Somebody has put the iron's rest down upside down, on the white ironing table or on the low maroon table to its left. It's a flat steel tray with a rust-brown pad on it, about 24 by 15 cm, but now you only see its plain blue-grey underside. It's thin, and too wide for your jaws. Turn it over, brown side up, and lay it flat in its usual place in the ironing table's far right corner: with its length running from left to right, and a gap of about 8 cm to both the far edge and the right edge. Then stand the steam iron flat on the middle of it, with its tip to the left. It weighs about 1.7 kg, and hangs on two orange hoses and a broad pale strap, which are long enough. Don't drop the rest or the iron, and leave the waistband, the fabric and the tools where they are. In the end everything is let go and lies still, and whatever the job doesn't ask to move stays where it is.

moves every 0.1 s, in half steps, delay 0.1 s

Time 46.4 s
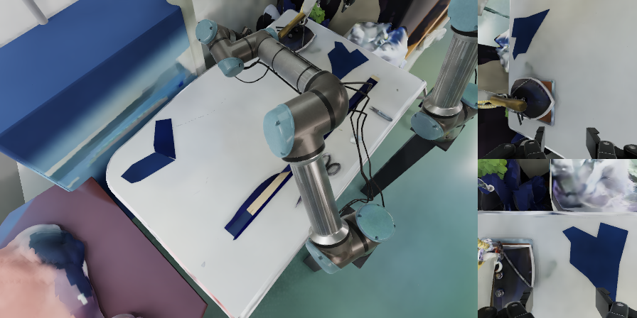C564 R595720529500600500574500432074 L504729484546574549450567445051

hold
hold
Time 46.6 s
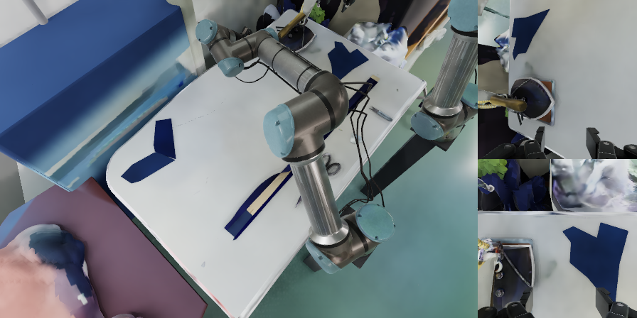C564 R595719529500600500574500432074 L504729484546574549450567445051

hold
hold
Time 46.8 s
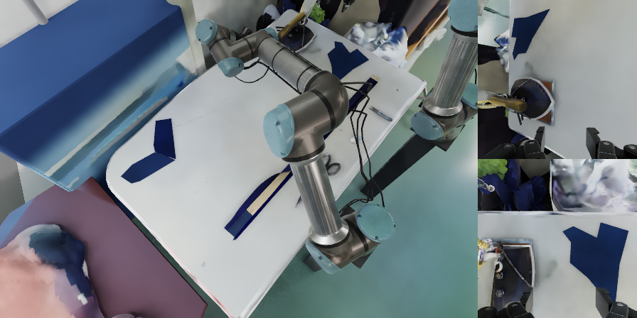C564 R595719529500600500574500432074 L504729484546574549450567445051

hold
hold
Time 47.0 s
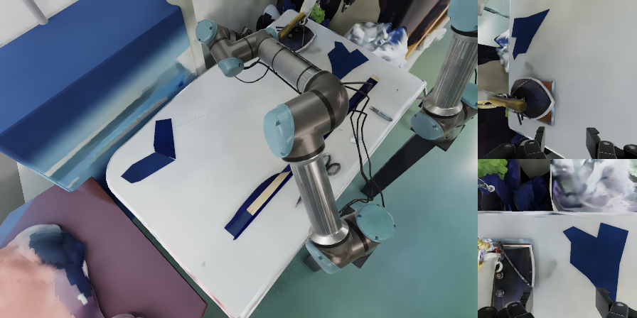C564 R595719529500600500574500432074 L504729484546574549450567445051

done
